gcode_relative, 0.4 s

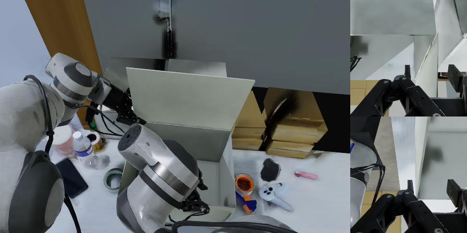R 256 -121 280, -7 -56 -83, 99 -11 -1, 50. L 550 68 290, -9 -77 -64, 99 -11 0, 56. Camera 0 -2 996, 61 -5 -79, -2 -100 4

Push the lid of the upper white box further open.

T1 G91 G1 X-0.4 Y-4.1 Z8.0 A0.0 B0.0 C0.0 S49.8
T2 G91 G1 X1.4 Y-0.1 Z17.1 A0.0 B0.0 C2.1 S55.0
